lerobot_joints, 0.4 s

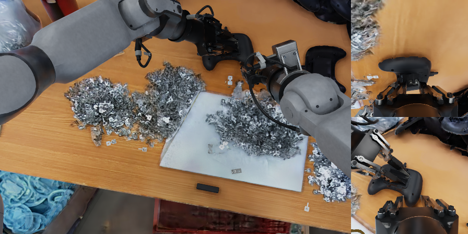R joints 37 47 -94 88 105 -20 10, 650 -129 14, 55 34 -76, 52 -85 0, 35. L joints 148 79 -79 -50 92 -1 -37, 681 -89 19, 22 -69 -69, 97 22 9, 24. Camera 164 -43 1038, 30 5 -95, 18 -98 0
{"right_j1.pos": 36.7, "right_j2.pos": 47.1, "right_j3.pos": -94.3, "right_j4.pos": 88.5, "right_j5.pos": 105.2, "right_j6.pos": -20.2, "right_j7.pos": 10.0, "right_grip.pos": 40, "left_j1.pos": 147.8, "left_j2.pos": 79.3, "left_j3.pos": -78.9, "left_j4.pos": -50.0, "left_j5.pos": 91.8, "left_j6.pos": -1.2, "left_j7.pos": -37.4, "left_grip.pos": 28}

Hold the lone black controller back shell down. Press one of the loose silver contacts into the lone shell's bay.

{"right_j1.pos": 36.7, "right_j2.pos": 47.1, "right_j3.pos": -94.4, "right_j4.pos": 88.6, "right_j5.pos": 105.2, "right_j6.pos": -20.2, "right_j7.pos": 9.9, "right_grip.pos": 33, "left_j1.pos": 147.1, "left_j2.pos": 77.9, "left_j3.pos": -78.3, "left_j4.pos": -51.8, "left_j5.pos": 92.2, "left_j6.pos": -0.9, "left_j7.pos": -36.9, "left_grip.pos": 27}
